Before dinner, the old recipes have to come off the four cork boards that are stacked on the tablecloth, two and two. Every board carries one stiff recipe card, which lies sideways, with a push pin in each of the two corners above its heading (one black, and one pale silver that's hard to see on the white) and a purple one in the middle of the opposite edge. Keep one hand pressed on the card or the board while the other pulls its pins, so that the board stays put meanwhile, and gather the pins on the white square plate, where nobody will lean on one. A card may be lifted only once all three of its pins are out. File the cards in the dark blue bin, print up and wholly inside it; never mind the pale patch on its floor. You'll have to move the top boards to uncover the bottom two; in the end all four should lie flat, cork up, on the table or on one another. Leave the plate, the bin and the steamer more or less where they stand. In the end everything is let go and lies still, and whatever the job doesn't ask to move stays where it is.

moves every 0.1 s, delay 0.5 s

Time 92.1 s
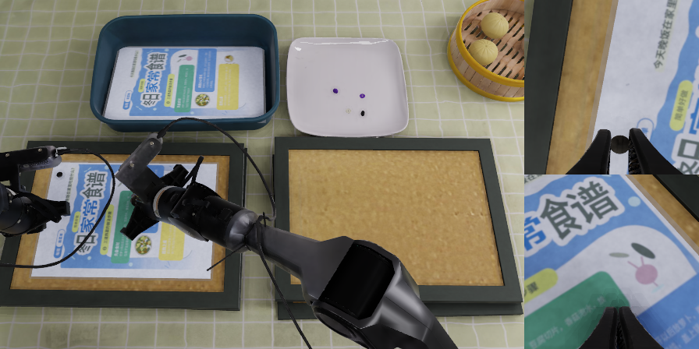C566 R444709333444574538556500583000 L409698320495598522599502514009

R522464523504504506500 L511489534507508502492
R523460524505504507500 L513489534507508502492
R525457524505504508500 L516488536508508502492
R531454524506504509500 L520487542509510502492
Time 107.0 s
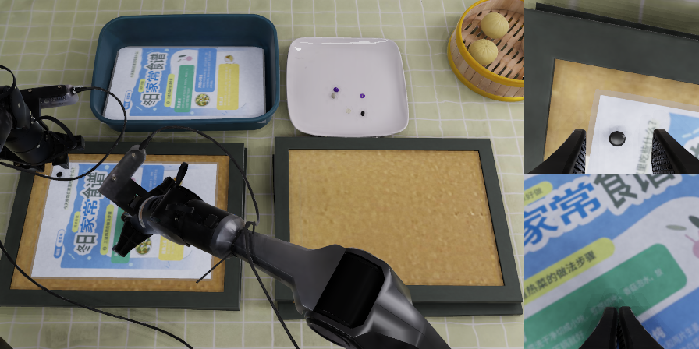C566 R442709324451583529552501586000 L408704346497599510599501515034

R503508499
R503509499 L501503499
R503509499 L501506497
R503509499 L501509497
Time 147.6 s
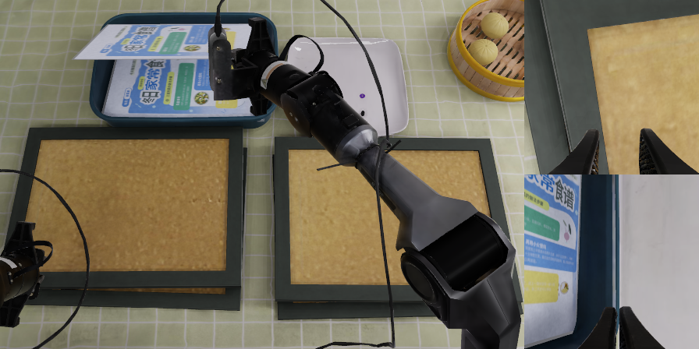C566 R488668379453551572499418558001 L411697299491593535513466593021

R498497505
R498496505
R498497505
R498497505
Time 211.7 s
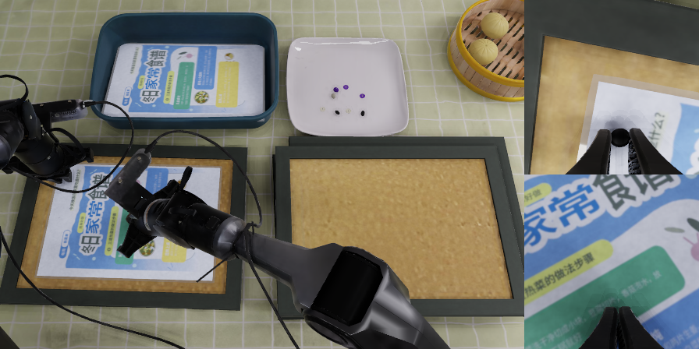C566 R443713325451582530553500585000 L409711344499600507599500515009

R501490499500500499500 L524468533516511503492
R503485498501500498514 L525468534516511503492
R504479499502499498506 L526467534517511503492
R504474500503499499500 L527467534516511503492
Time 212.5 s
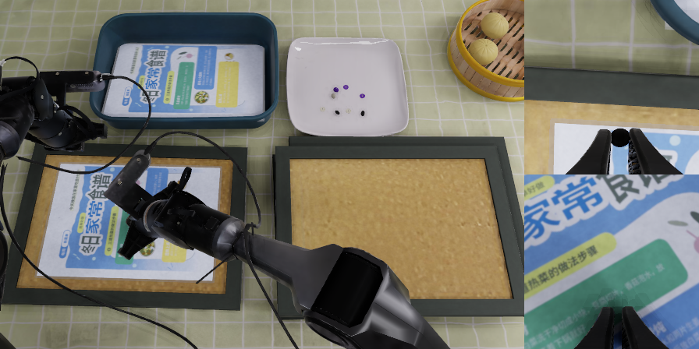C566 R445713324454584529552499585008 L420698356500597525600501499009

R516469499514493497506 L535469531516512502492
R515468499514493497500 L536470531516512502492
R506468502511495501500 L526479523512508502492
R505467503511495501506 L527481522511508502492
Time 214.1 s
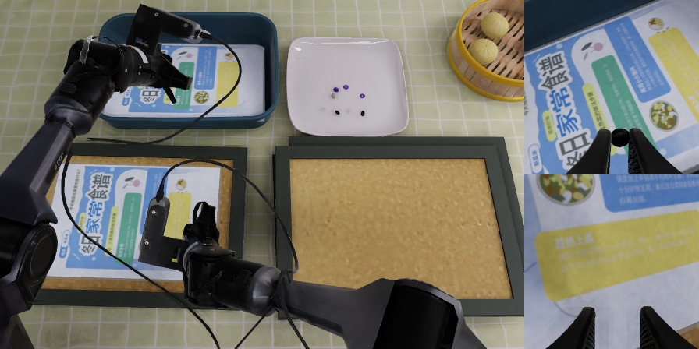C566 R471707312477585547518456588023 L460678382517579559591510460009

R505470499510491503506 L537493515509508500492
R509470497511490501500 L544495516510509500492
R502472499509492503500 L535494512508507500492
R501473499509492504506 L535496511508508500492
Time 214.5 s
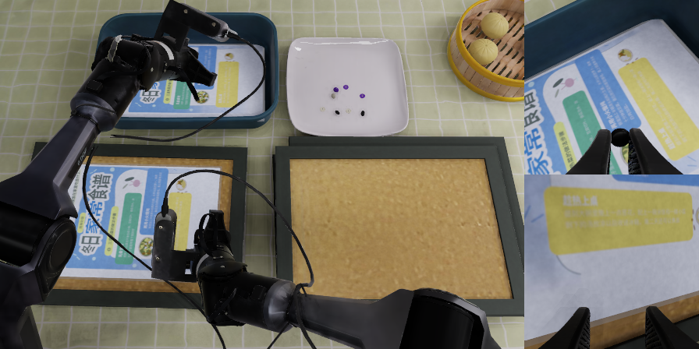C566 R477705310479583552507448585029 L471678385523575562587513452009

R503473498509491504506 L537498511509508501492
R506473496511489502500 L544500512510509500492
R501474498508492504500 L535498509508507500492
R500474497508491504506 L535499507507507500492
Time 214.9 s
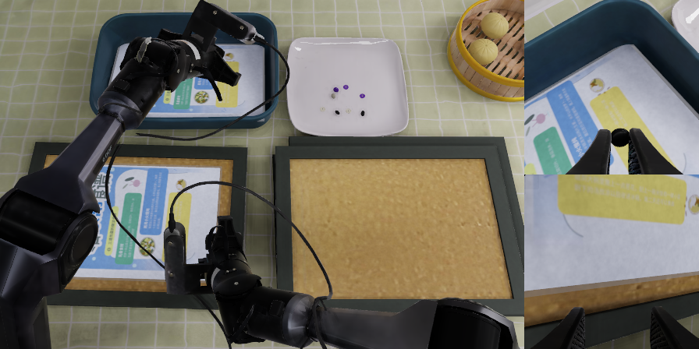C566 R482702308479579557495441581034 L482680388528572563583515446009

R501475495508490504506 L537501507508507500492
R504475493510488503500 L543504507508508500492
R499477495507491504500 L535501505507507500492
R499477495507491504505 L534504503507507500492
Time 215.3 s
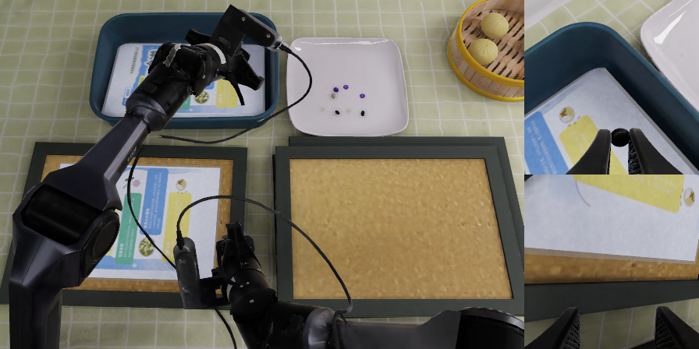C566 R487700306477576561484435574040 L493684390532570564578518441009

R500478495507490504505 L536505503507507499492
R503478493508489503500 L542508504508508499492
R499479496506492505500 L534503502507506499492
R493480498503495506500 L533505500506506499492
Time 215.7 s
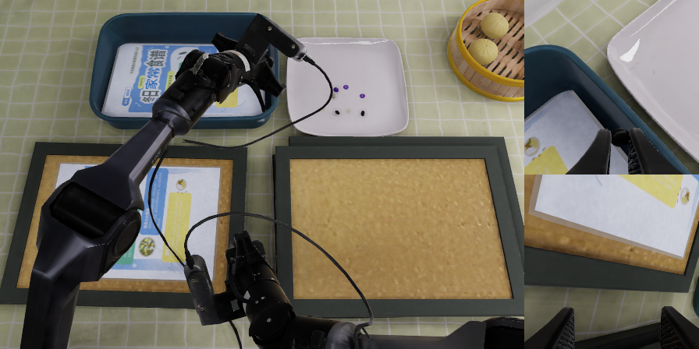C566 R491698304474572565474430567045 L503689391536568564574520436009

R490482500501498507500 L535506499507506499492
R489483500500498507500 L538508499507507499492
R489483500500499507500 L532505498506506499492
R490483501500499507500 L528504498506506499492
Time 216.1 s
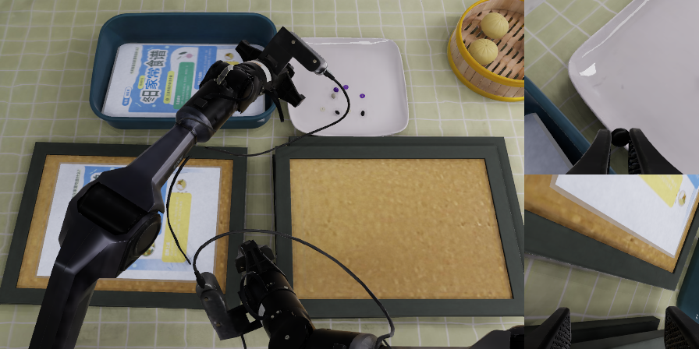C566 R495697301470568567465427559050 L513695391540566563569523431009

R491485501500499506500 L524501500506505499492
R492489501500499505500 L523500501506504498492
R494493501500499503500 L522499500506503498492
R497497501 L520497500505503498492
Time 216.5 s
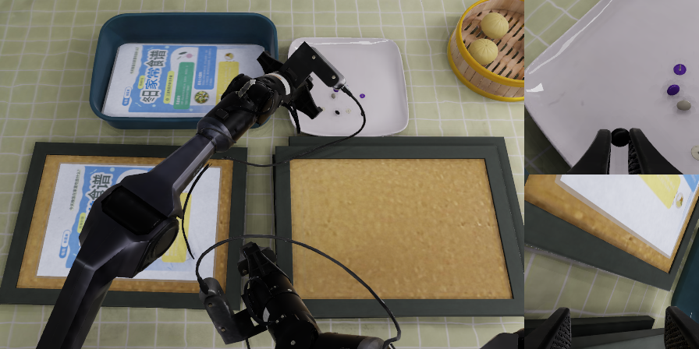C566 R495696301469568567465427558050 L522702389544565562565524428009

L515492501505502498492
L512492502505501498492
L509493503504501498492
L510495504504501498492
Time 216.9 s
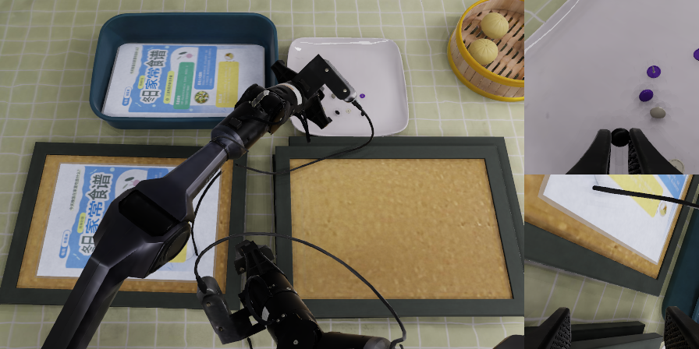C566 R493693301465566566467425557050 L527707389546565561562526426009

L510495504504501498492
L509496504504501498492
L508494502504501498492
L508491502504501499492
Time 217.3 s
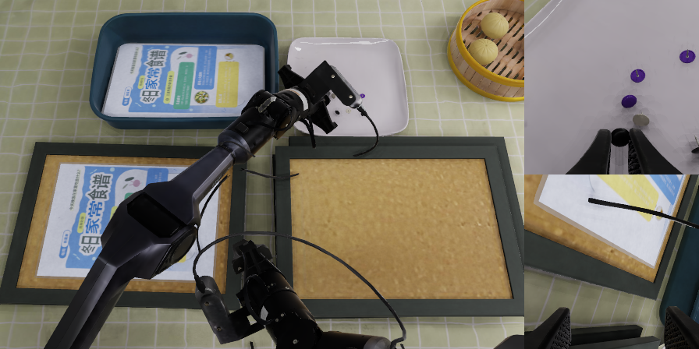C566 R492692301464566566468425557050 L529709388547564561561527425009

L507488502504501498492
L507488501504501498527
L507488500503501498527
L507488501503501499520
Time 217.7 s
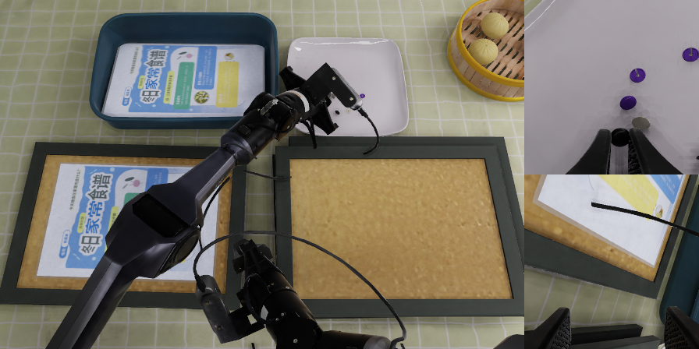C566 R492692301465566566468425557050 L530711389547564561561527426009

L506489500503501499500
L505491500
L502496500
L500497501
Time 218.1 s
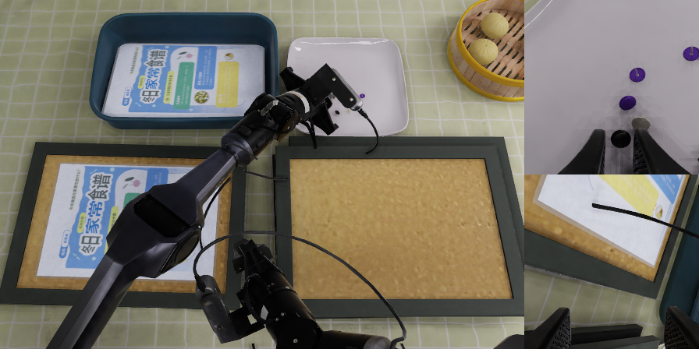C566 R492692301465566566468425557050 L530711390547563562561527426031

L499497501
L499497501
L499498501
hold
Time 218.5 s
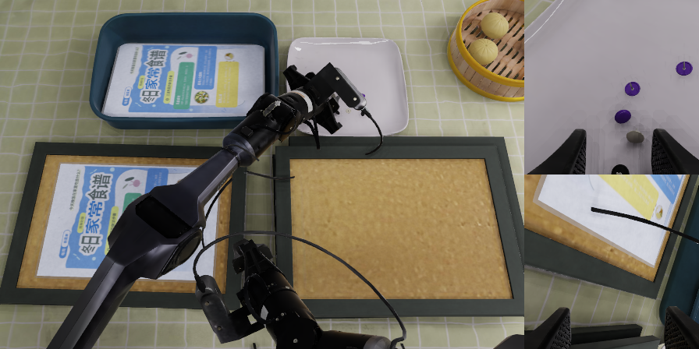C566 R492692301465566566468425557050 L532709389548561562561528426034

hold
hold
hold
L497486501500498498500
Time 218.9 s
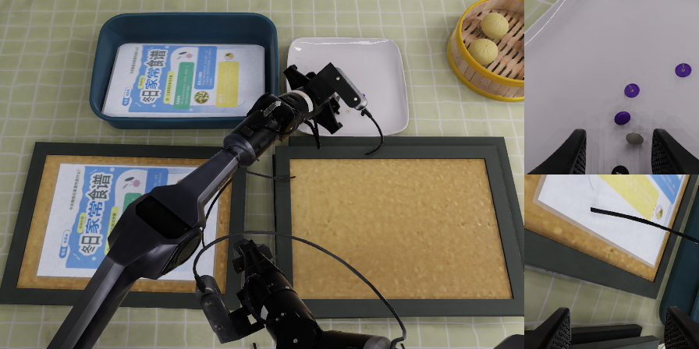C566 R492692301465566566468425557050 L532709389549561563561528426034

L495470502500497495500
L490459502499494492505
L485455501497492491505
L482462500495491491500
L476469498492488490500
L471473495489486489500
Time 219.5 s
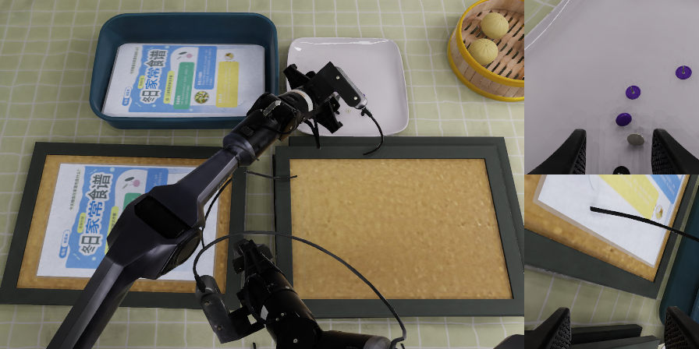C566 R492692301465566566468425557050 L532706389549560563562527426034

L477484496490489492500
L475487494489488492507
L471489491487487492507
L466491487484484490508
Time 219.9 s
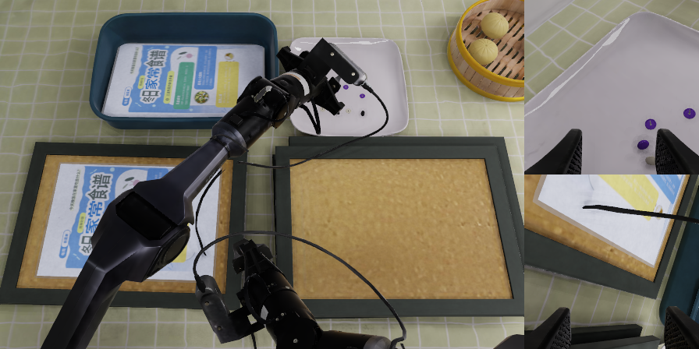C566 R492692301465566566468425557050 L528690390549556566570519432038

L463491487484483489505
L463495486484482489506
L463500484484482490500
L464504482483482490506
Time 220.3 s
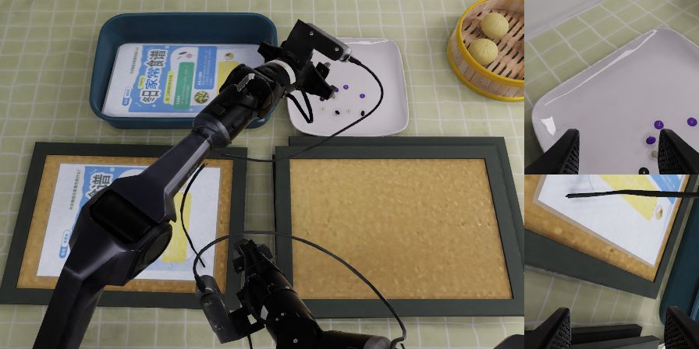C566 R492692301465566566468425557050 L521683388546559567581503441044

L464507480483482491500
L464509479483482491506
L465511478483481491500
L466513477483481492506
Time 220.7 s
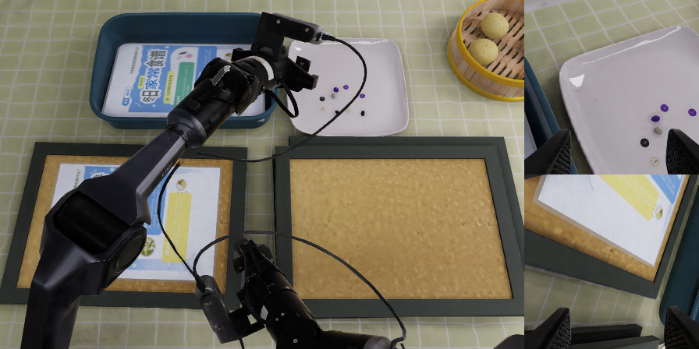C566 R492692301465566566468425557050 L509679384541564565590485458051

L466514475483481492500
L466516474483480493505
L466517473484480493500
L467518471484480493506
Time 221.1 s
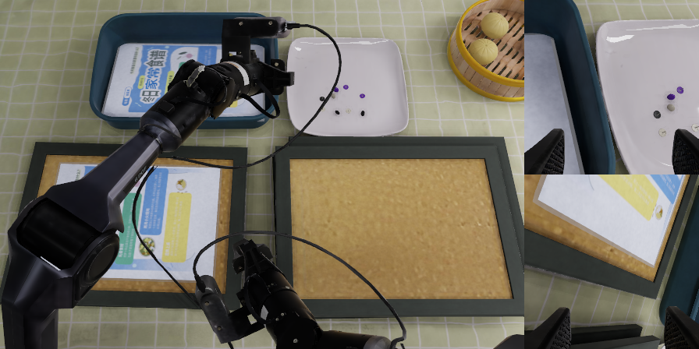C566 R492692301465566566468425557050 L498680378535571561593470481058

L467519470484480494500
L467519470484480495506
L468520469484479495500
L468521467484479495505
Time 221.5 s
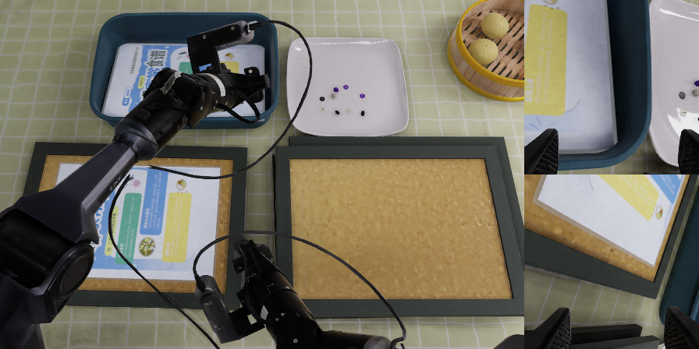C566 R492692301465566566468425557050 L488683370529578556592461507064

L469521466485479496500
L469521465485479496505
L470521464485479497500
L478516474489486498500
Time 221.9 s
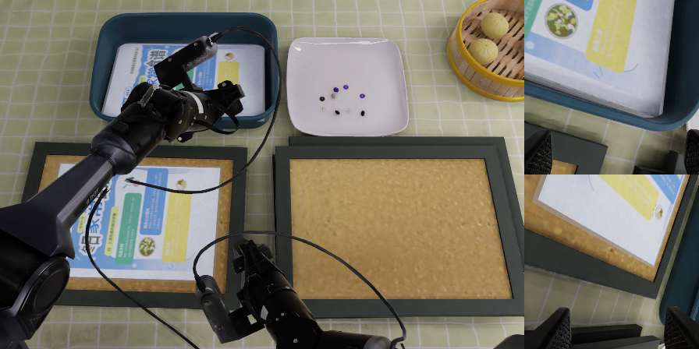C566 R492692301465566566468425557050 L478687361523584549584458533071

L479516473489486499500
L478516470488484499500
L482514475489486499500
L479516472489485499507
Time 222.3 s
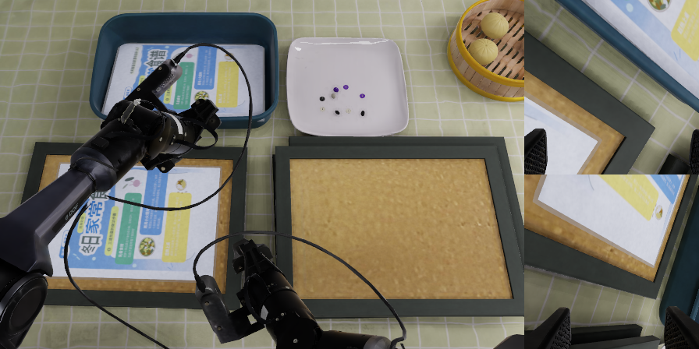C566 R492692301465566566468425557050 L468693351517590541572460557077

L477517468488484499507
L481514473490487500500
L481515470489485500500
L480516466488483500500
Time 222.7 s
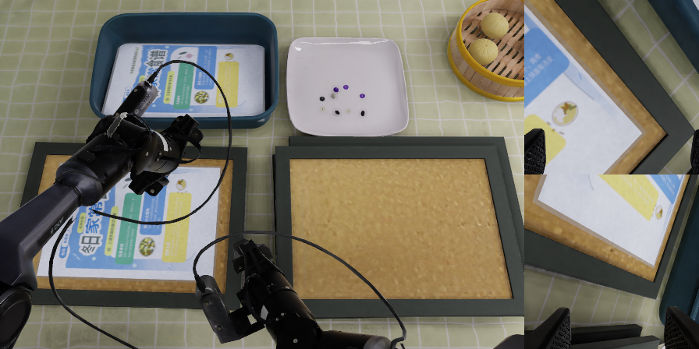C566 R492692301465566566468425557050 L462696343513593534560465572077

L482514471490486500500
R489506500 L481515468489485500507
R478511500 L480515465489483500507
R479512500 L483513469490486501500
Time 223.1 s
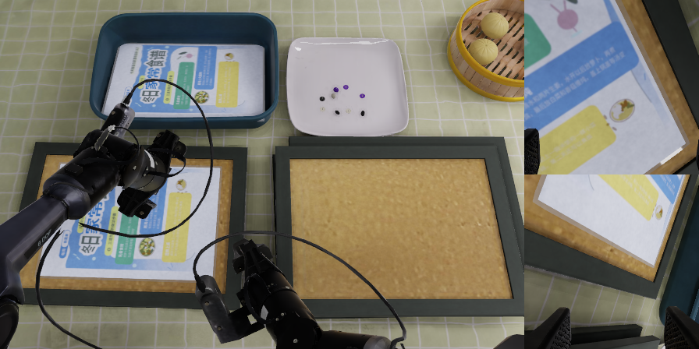C566 R492692301465566566468425557050 L456700336510595528548471582083

R476518499 L484512470490486501500
R474521497 L486511472490488501500
R473522497 L486511472491488501500
R477520497 L487510475491489501500
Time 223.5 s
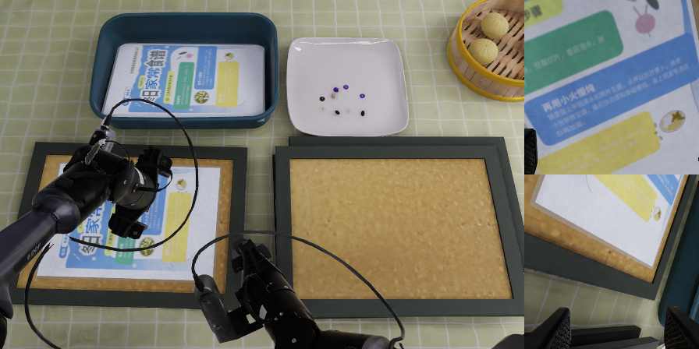C566 R490693302464565567468424557050 L451703327506597522533477592089

R485515499500501499500 L490507481493492501500
R489513499 L491506482493493501506
R491512499 L492506482493494501506
R491511498 L492507481493494501500
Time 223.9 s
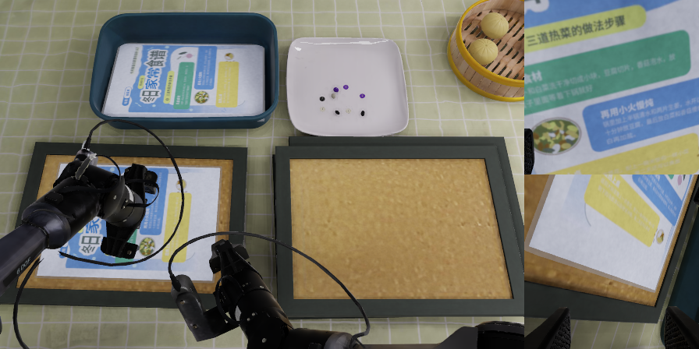C566 R481698302464566566468425557050 L447706320504599516520483597089

R493510499 L493507482494494501500
R494510499 L494506483494494501500
R495510500 L494505484494494501500
R495510499 L494505485494495501500
